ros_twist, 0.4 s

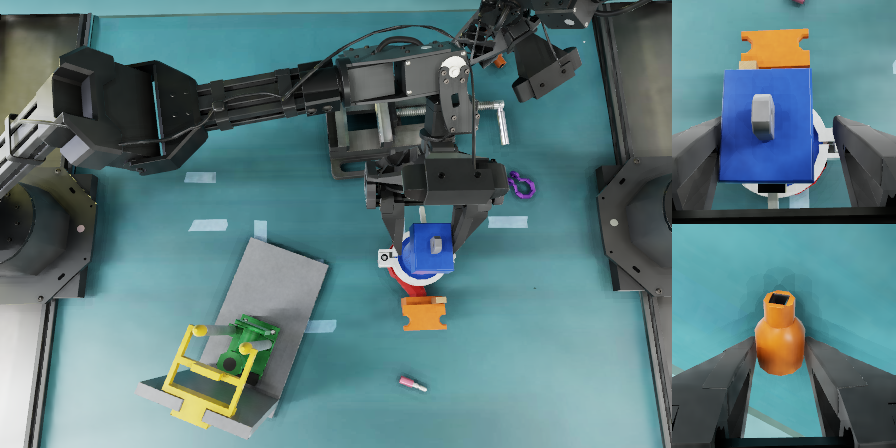R 298 -240 18, 26 -15 -95, -47 84 -26, 25. L -44 -98 127, -71 1 -70, 0 100 1, 58. Camera -142 2 673, 23 2 -97, -1 -100 -2

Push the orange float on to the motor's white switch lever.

right_twist: {linear: {x: -0.011, y: -0.008, z: 0.059}, angular: {x: 0.10, y: -0.05, z: -0.05}}
right_gripper: {position: 0.014}
left_twist: {linear: {x: 0.006, y: 0.005, z: 0.017}, angular: {x: -0.01, y: 0.01, z: 0.00}}
left_gripper: {position: 0.059}
